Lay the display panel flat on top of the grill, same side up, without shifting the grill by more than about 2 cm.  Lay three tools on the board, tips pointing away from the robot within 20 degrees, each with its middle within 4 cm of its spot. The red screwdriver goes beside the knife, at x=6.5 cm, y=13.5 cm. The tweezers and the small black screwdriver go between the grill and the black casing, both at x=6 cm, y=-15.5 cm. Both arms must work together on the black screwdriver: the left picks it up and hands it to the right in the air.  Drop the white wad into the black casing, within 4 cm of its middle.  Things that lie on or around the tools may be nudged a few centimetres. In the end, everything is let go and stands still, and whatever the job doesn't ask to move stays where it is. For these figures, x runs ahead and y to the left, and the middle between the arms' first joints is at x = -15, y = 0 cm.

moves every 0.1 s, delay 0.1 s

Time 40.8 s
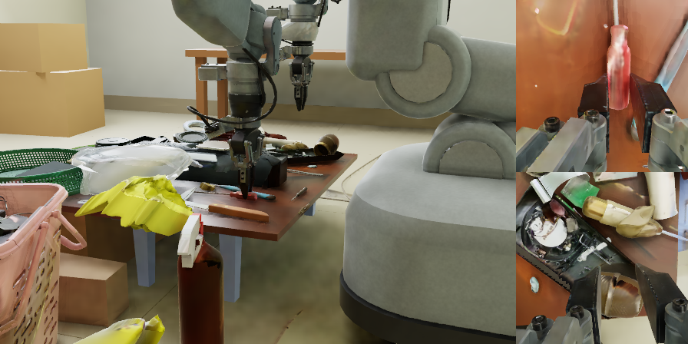C514 R527549603500600501535499594025e602440640 L495577506500600500537500593014e465471427

L510493492e498490496
L512487489500501500490e498487494
L508489492
L503496497
hold
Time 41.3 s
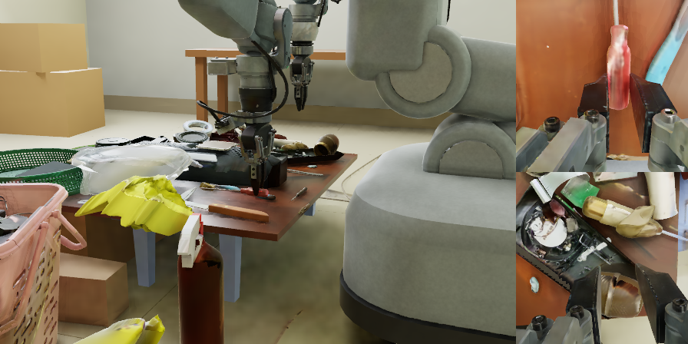C514 R527549603500600501535499594025e602440640 L499574502501600500539499592014e466468424

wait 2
L507499491
L513499484
L516500484
L514502487
L511503489
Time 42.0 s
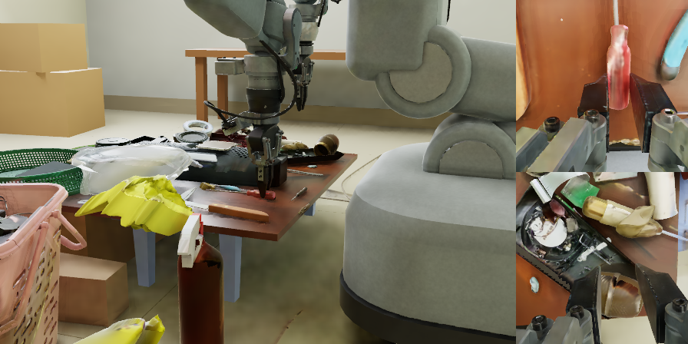C514 R527549603500600501535499594025e602440640 L503574497500600500539500592014e467468421

L511503490
L509502492
L508502493e499495498
L506501496e498495501
L503503498
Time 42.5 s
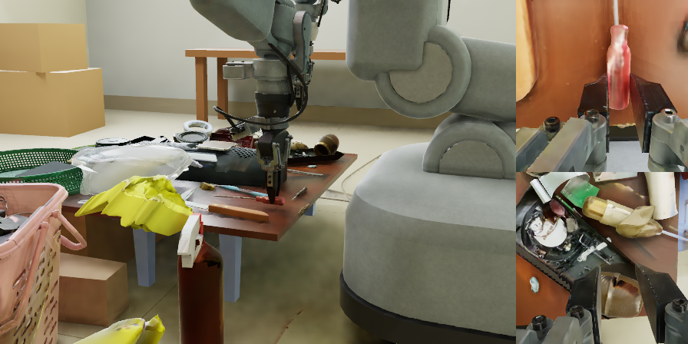C514 R527549603500600501535499594025e602440640 L506575493500600500539500592014e468468418

L502505499
L503507498
L502506498
L502503499500500500514
L501501500500500500511
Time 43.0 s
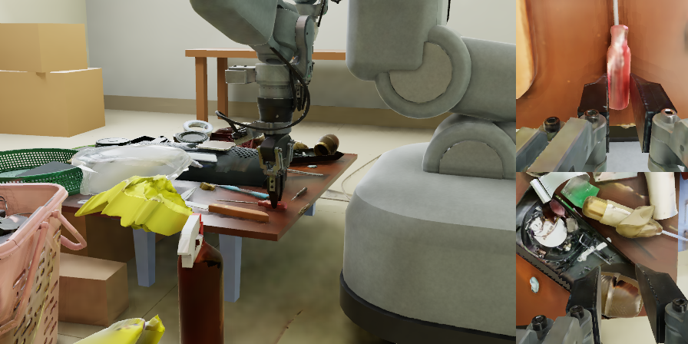C514 R527549603500600501535499594025e602440640 L507577492500600500539500592014e468468418

L501501500500500499508
hold
hold
hold
hold
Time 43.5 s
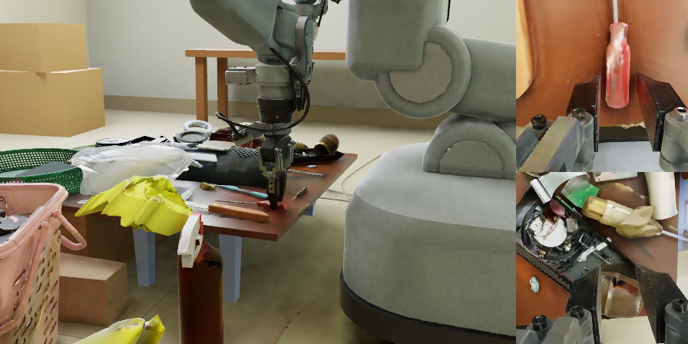C514 R527549603500600501535499594025e602440640 L508578492501600500539499592023e468467418

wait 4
L501489501500501500500
L501478502500503500500
L501478506501510501500
L502485507501516501500
L505491508500519500500
L505493509500519500500
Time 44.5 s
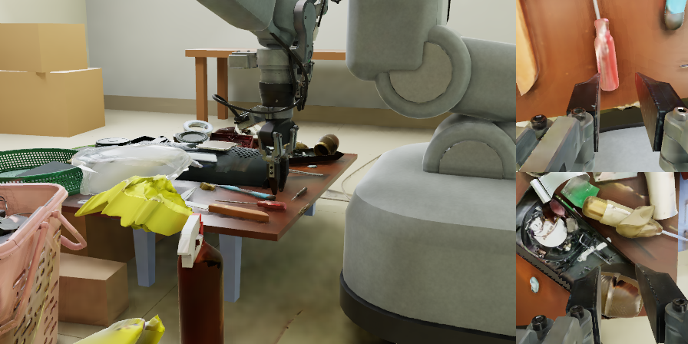C514 R527549603500600501535499594025e602440640 L509571494501600500553499585023e466464420

L505494511500519501500
L506495511500520501500
L506497511500520500500
L506498511500519500500e489491526
L505499512500519501500e489491528
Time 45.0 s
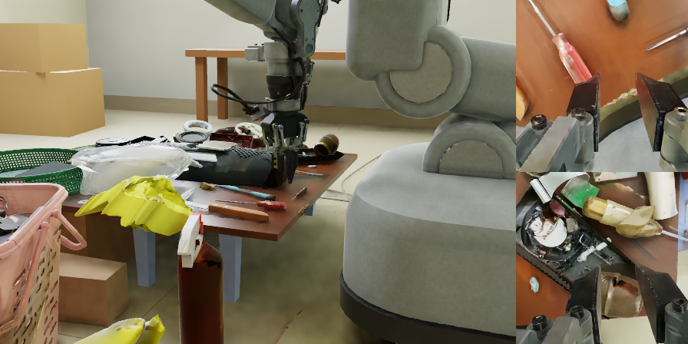C514 R527549603500600501535499594025e602440640 L512568499501600500578499562023e461463430

L504499511500520501500
L504499510500519500500
L504499511500519500500
L505500512500519501500
L505500512500519501500e492485535
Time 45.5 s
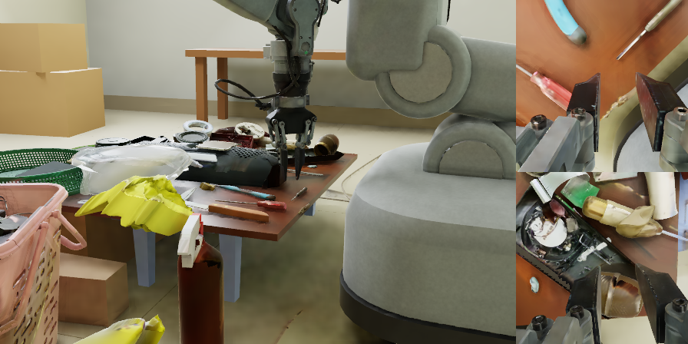C514 R527549603500600501535499594025e602440640 L515568505501600500595499532023e457460443

L505500511500519500495e492479538
L502500510500519501495
L502501510500519501500
L504501511500519501500e498479538
L504501511500519501500e499474544
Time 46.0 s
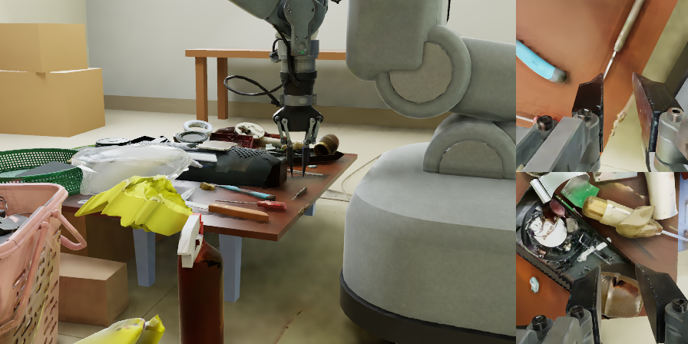C514 R527549603500600501535499594025e602440640 L519568511502600500600498498019e455454459

L501501511500520502500
L501503510500518501500
L502504509500516501500e505481533
L500503506500511501500e506475534
L497503505500506501500
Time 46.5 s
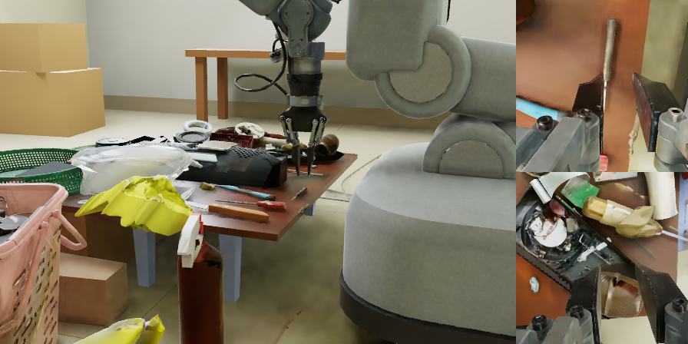C514 R527549603500600501535499594025e602440640 L522569516502600500595498468019e456446476

L498504505500503501500
L500504506500503501500e505492519
L502504506500504500500e506491520
L499503505500503501500
L498502503
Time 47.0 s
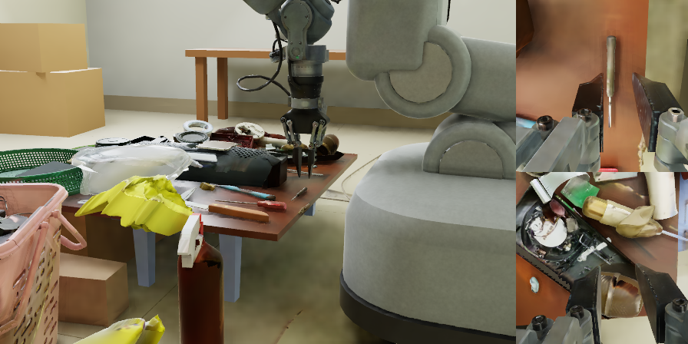C514 R527549603500600501535499594025e602440640 L523570519502600500592498462019e458441485

hold
hold
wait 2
L499503499
L499506499
L500507500
